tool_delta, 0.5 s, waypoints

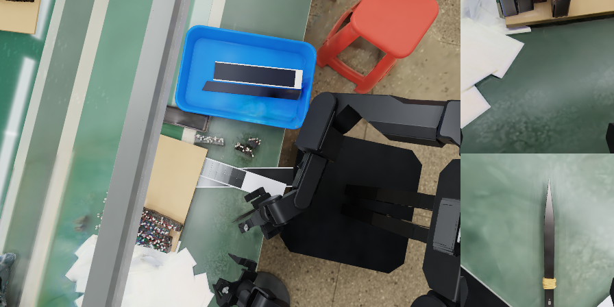R 79 1086 -132, -33 93 -18, -46 1 89, 99. L -22 1024 -295, -63 71 32, 46 -1 89, 99. Camera 1133, 0 100 6, 100 0 0

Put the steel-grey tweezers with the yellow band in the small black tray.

R497504508501500498440 L500500500500500500499
